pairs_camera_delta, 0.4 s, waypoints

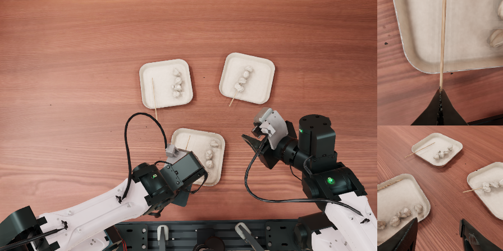R 155 17 782, -60 -35 72, 68 -70 22, 43. L -38 159 840, 12 16 98, 95 26 -16, 1. Camera 894, -2 -31 -95

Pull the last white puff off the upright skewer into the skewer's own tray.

R: position x=+32 y=-52 z=-18 rotation rx=+4.4 ry=-5.0 rz=+0.7 grip=+1 | L: position x=+7 y=+1 z=+14 rotation rx=-11.3 ry=-7.6 rz=-4.7 grip=-1
